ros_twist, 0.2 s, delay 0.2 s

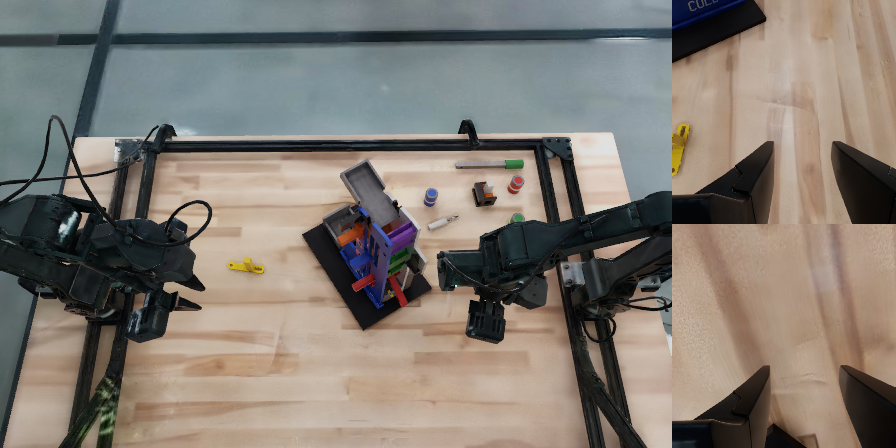R -4 -244 68, 1 1 -100, -97 26 -1, 36. L -46 238 223, -13 -57 -81, -99 3 14, 30. Camera -310 11 1041, 43 1 -90, 0 -100 -1

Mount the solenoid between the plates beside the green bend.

right_twist: {linear: {x: 0.021, y: 0.005, z: 0.003}, angular: {x: 0.03, y: -0.04, z: -0.10}}
right_gripper: {position: 0.037}
left_twist: {linear: {x: 0.000, y: 0.000, z: 0.000}, angular: {x: 0.00, y: 0.00, z: 0.00}}
left_gripper: {position: 0.030}
